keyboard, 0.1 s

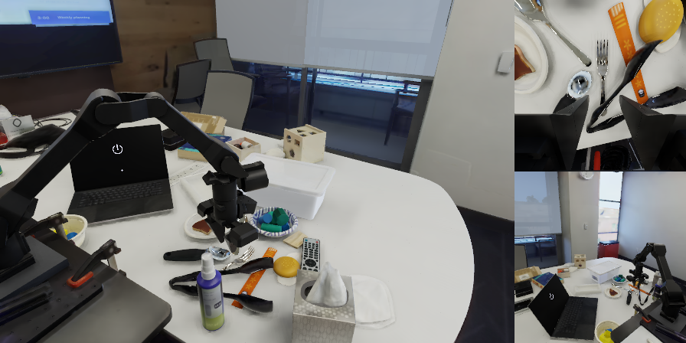R -76 530 630, 0 100 0, 64 0 -77, 45. Camera 616, 0 45 89, 100 0 0

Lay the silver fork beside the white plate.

> d1 f4 i1 l1 x6
